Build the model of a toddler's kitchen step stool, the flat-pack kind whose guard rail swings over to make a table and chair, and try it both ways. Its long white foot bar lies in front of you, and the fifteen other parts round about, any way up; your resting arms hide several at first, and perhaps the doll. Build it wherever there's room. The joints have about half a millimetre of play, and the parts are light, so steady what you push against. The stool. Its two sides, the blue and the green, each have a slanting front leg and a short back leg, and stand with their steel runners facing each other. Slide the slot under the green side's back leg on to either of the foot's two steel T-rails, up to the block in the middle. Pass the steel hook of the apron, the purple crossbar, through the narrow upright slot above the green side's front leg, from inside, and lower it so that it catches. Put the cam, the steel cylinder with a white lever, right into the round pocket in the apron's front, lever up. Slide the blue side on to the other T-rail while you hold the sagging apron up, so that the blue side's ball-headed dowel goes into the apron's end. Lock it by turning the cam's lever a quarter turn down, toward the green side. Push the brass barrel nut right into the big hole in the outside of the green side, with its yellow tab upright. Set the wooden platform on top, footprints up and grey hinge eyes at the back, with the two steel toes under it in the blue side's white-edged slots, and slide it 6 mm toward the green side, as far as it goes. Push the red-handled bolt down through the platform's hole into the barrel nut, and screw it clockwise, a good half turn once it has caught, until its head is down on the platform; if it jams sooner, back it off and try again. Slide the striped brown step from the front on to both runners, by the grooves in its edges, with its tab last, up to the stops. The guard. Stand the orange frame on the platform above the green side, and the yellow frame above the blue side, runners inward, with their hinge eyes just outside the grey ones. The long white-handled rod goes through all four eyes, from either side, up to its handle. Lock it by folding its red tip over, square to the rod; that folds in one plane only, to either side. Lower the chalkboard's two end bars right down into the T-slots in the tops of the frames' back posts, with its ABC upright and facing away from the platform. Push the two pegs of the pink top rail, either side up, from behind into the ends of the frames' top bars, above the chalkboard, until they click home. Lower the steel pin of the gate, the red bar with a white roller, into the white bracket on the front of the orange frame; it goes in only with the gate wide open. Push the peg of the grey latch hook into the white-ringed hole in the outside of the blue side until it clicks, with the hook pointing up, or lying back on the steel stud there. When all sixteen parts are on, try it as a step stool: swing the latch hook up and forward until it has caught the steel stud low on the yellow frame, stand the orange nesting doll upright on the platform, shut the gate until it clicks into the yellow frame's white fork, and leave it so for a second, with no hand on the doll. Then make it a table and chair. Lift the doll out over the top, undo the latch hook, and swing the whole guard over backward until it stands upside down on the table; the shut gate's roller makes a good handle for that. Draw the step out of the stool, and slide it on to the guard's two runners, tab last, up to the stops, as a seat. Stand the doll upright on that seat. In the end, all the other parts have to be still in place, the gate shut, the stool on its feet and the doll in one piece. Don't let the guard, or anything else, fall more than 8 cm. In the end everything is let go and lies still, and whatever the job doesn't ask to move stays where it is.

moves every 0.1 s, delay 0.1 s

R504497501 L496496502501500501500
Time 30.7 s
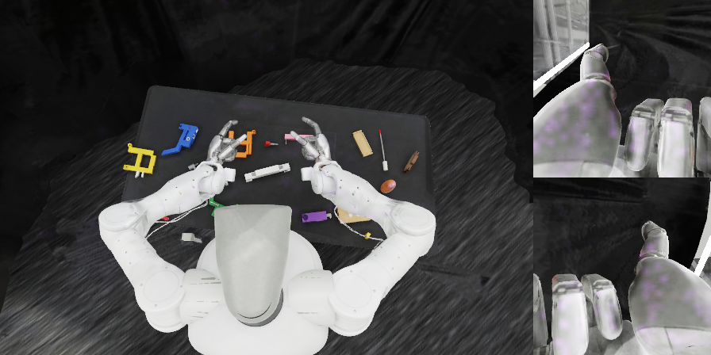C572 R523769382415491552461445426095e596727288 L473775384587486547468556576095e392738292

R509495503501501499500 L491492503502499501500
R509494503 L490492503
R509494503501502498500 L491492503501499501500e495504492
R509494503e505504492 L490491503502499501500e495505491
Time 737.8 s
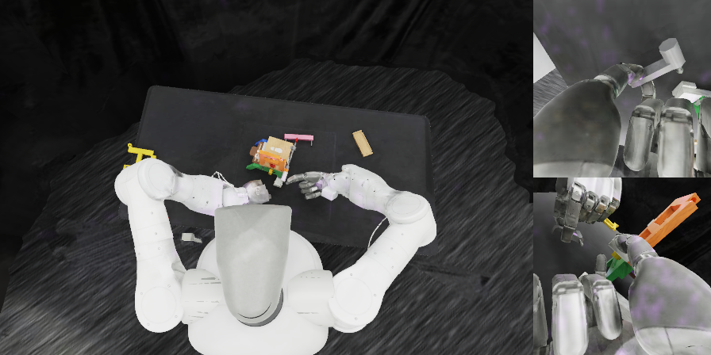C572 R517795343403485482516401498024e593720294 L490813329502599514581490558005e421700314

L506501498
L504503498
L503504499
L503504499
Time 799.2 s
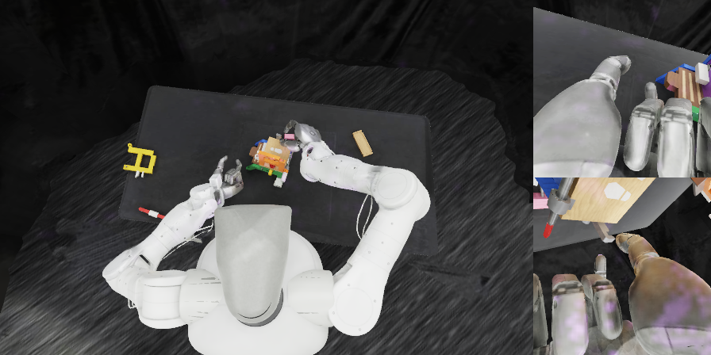C572 R513782383445579527458502409027e579699305 L462798366516493598581558491037e391761261

L489495507504499502500
L489493507505498502500
L489493506505498503500
L489493506505499503500
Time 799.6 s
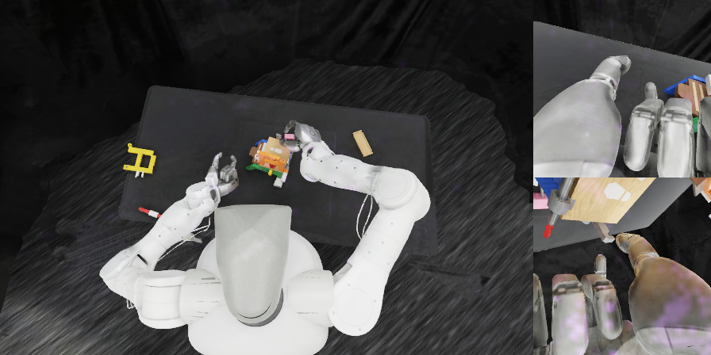C572 R513782383445579527458502409027e579699305 L457795369514487598579561497037e390760261

L489493506505499502500
L489494506505499502500
L489494506505499503500
L492495505504499502500
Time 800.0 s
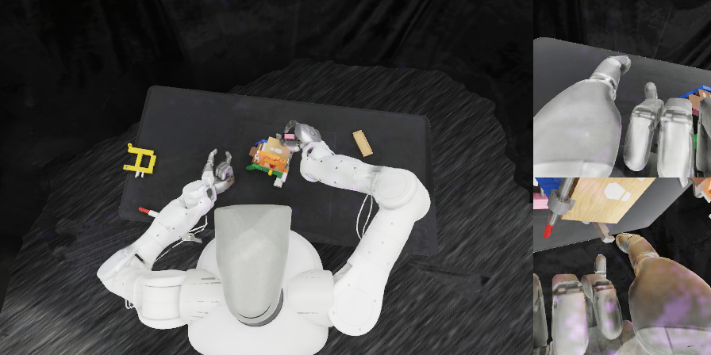C572 R513782383445579527458502409027e579699305 L453793372514480597577564503037e389759261

L492494505504499502500
L490493505505499503500
L489492506505499503500
L489492505505499503500
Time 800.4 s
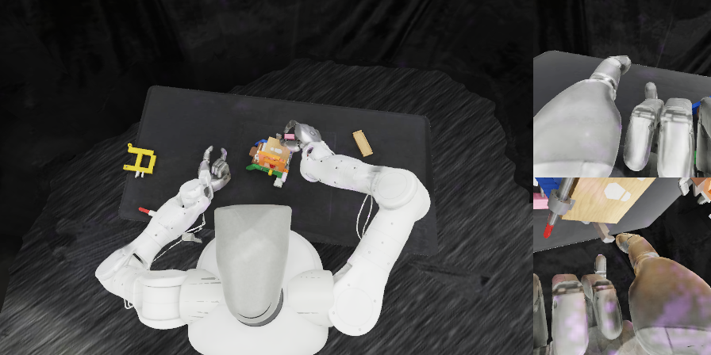C572 R513782383445579527458502409027e579699305 L449790374513474596574566508037e388758261

L489492505506499503500
L490493505505499503500
L490493505505500503500
L489492505506500504500
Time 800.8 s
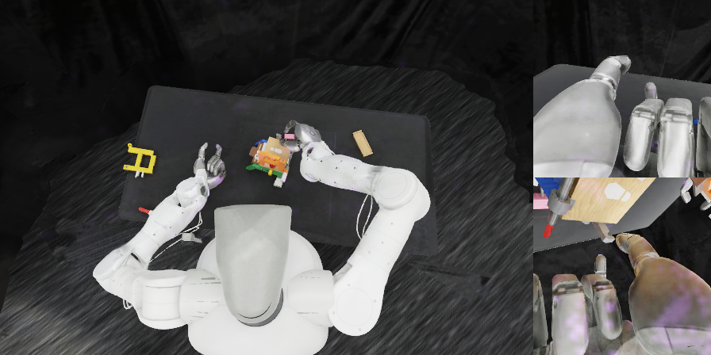C572 R513782383445579527458502409027e579699305 L445787376513467593571569514037e387757261

L489492505506499504500
L489492505505499504500
L489492505505499504500
L492494503504499503500
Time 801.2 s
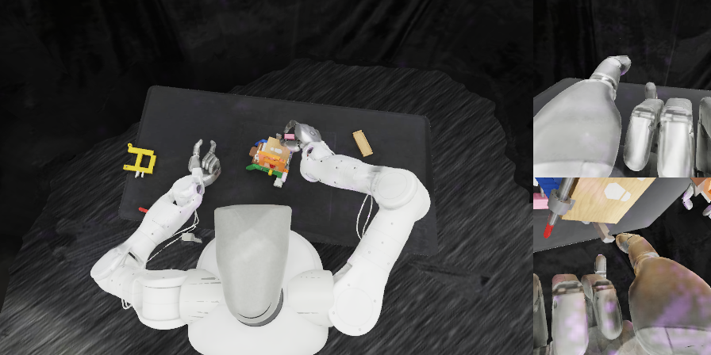C572 R513782383445579527458502409027e579699305 L440783378514460590567571521037e386755262

L493494503505500503500
L491492504506500504500
L490491504506499505500
L489491504506499505500
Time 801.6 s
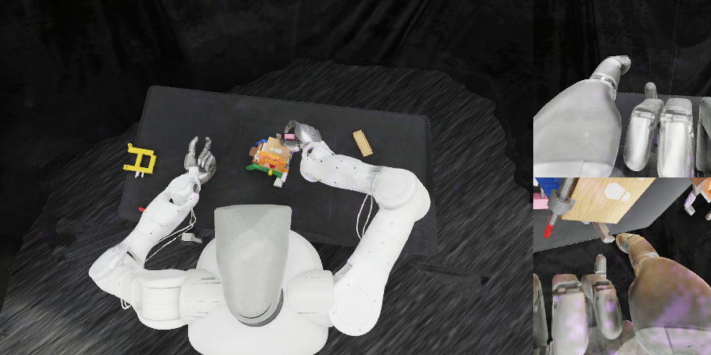C572 R513782383445579527458502409027e579699305 L436780380516453587563573527037e385754262

L490493503505500504500
L491493503505500505500
L490492503506500506500
L489491503507500506500
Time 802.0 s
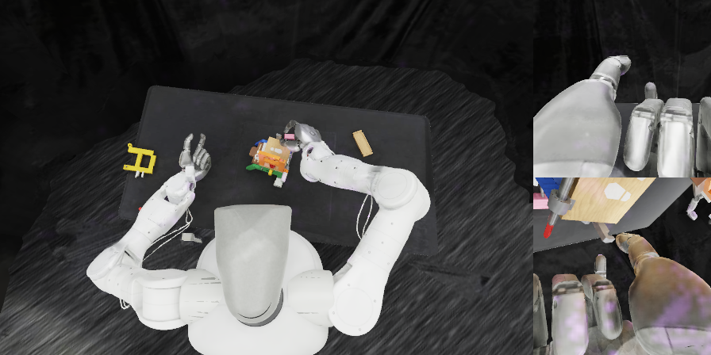C572 R513782383445579527458502409027e579699305 L432777382519447583558574534037e384753262

L490491503507500506500
L494495502504500504500
L494495502504500505500
L491493502506500508500
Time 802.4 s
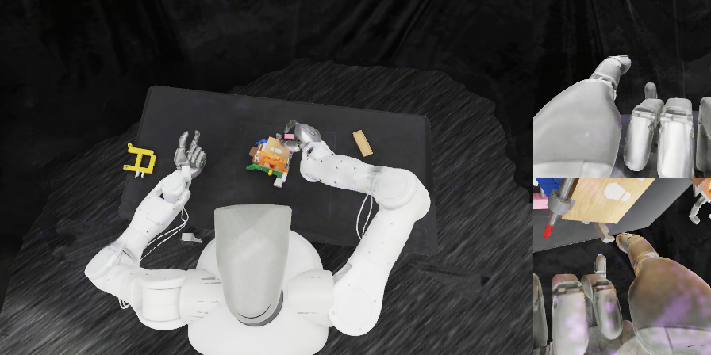C572 R513782383445579527458502409027e579699305 L428774383523442578552575541037e383752263

L489491502507500509500
L493494502505500505500
L493495502505500507500
L491494502507500511500
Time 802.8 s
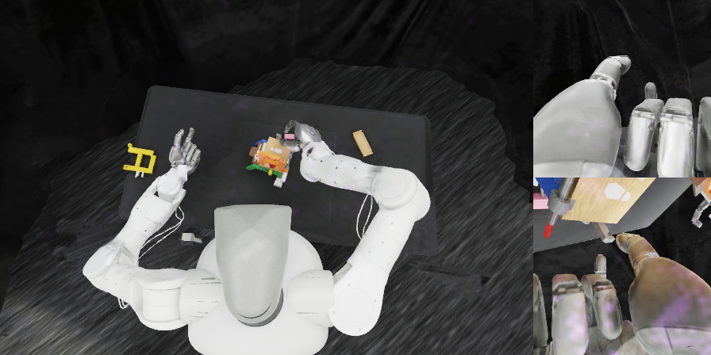C572 R513782383445579527458502409027e579699305 L425771384530438573544576547037e382751264

L491494502506500509500
L491495501506501511500
L490496501508501515500
L490498502508501516500
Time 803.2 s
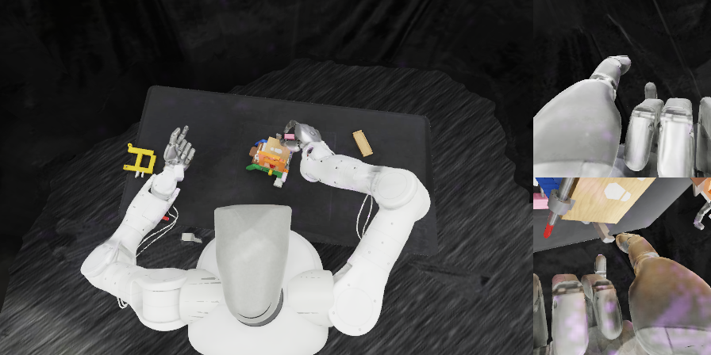C572 R513782383445579527458502409027e579699305 L421769384541437566531577555037e382749265

L492500502507502517500
L492503502505502517500
L492506502504501517500
L493508502504501518500
